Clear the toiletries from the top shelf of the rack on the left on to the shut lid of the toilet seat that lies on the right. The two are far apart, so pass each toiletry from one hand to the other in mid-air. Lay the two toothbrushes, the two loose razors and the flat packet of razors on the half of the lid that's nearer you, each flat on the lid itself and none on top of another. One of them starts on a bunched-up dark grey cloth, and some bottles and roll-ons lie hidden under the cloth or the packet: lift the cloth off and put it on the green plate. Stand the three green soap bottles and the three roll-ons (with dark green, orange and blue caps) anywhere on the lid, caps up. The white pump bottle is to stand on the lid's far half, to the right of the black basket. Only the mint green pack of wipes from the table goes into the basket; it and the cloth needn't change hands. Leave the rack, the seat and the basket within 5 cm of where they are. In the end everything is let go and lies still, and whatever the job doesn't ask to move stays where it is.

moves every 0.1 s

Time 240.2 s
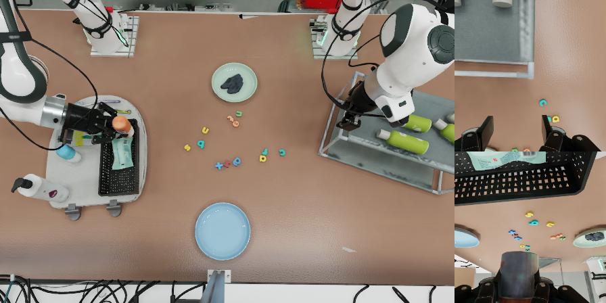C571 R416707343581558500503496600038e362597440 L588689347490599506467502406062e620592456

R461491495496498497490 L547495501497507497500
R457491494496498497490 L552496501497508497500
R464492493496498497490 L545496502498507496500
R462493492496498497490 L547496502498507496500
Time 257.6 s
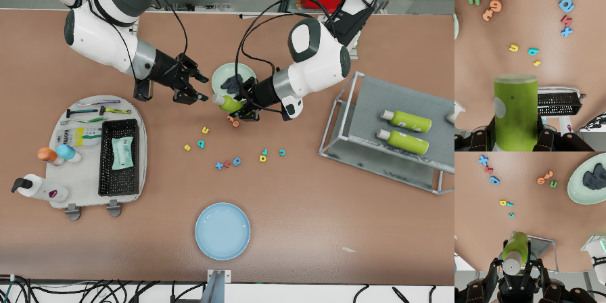C571 R485672358573568501500498600058e375593455 L502693357429571502499501400047e608597444

R508499491499501503500 L501499502
R506498491498501503500 L502499502
R505497491498502503500 L503499501
R505497492498501503500 L504499501
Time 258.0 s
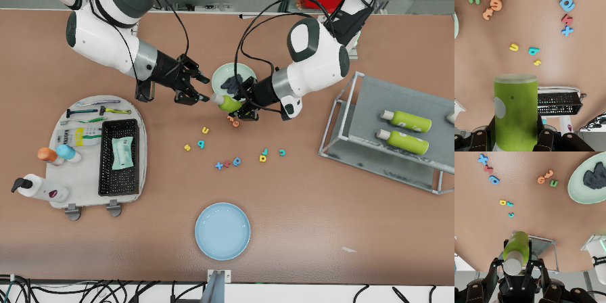C571 R486672358573568501500498600058e376593454 L502693357429571502499501400047e608597444

R505497492498501503500 L504499501
R504498494499501503500 L503499501
R503499495 L503499502
R501500497 L503499502
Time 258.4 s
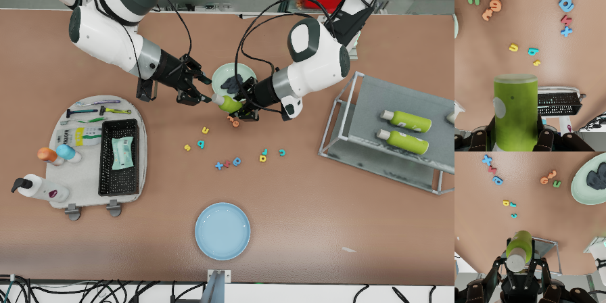C571 R487671357571570500501499600058e376594453 L502693357429571502499501400047e608597444

R499501498 L502499502
R498501499 L502499502
R497500500 L502499502
R497500500 L502499502
